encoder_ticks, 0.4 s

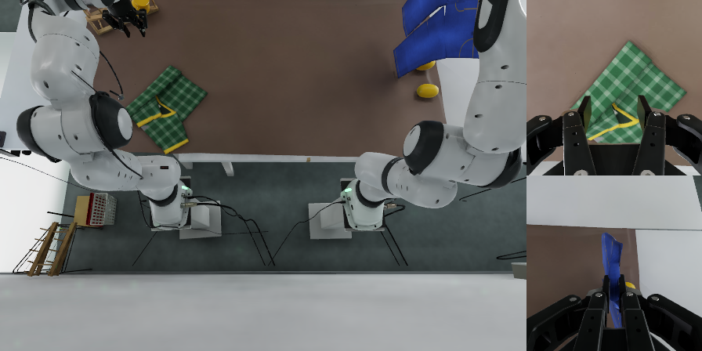R joints -18 -22 -1 -87 4 102 -17, 489 -542 624, 60 -11 -79, -3 -99 11, 12. L joints -1 -13 3 -116 0 104 3, 492 464 266, 0 0 -100, 4 -100 0, 50. Camera -237 15 1139, 25 0 -97, 1 -100 0
1840,1801,2039,1054,2093,3213,1858,12,2036,1905,2079,731,2050,3231,2081,50

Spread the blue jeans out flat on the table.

1833,1807,2042,1086,2074,3185,1879,0,2036,1905,2079,731,2050,3231,2081,51
